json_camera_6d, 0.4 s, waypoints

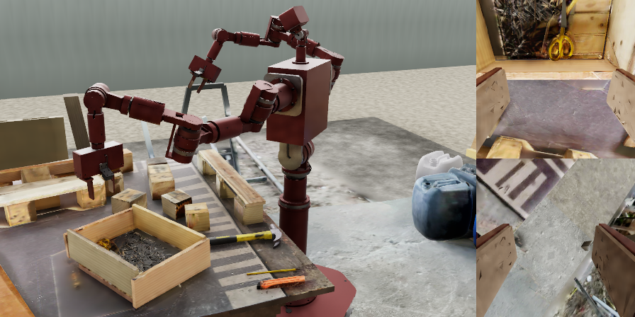R -210 -339 2408, -48 87 9, -81 -48 34, 46. L -412 99 1510, -3 93 36, -68 25 -69, 62. Base. Camera 830, 0 -94 -34
{"right": {"position": [-0.210, -0.339, 2.408], "rotation": [-0.337, -0.088, -0.937, -0.809, -0.482, 0.337], "gripper": 0.046}, "left": {"position": [-0.412, 0.099, 1.510], "rotation": [0.731, 0.266, -0.629, -0.682, 0.250, -0.687], "gripper": 0.062}, "base": [0.000, 0.000, 0.000]}

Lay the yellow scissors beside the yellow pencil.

{"right": {"position": [-0.210, -0.339, 2.408], "rotation": [-0.337, -0.088, -0.938, -0.809, -0.482, 0.336], "gripper": 0.045}, "left": {"position": [-0.424, 0.241, 1.559], "rotation": [0.736, 0.341, -0.584, -0.670, 0.254, -0.697], "gripper": 0.062}, "base": [0.000, 0.000, 0.001]}
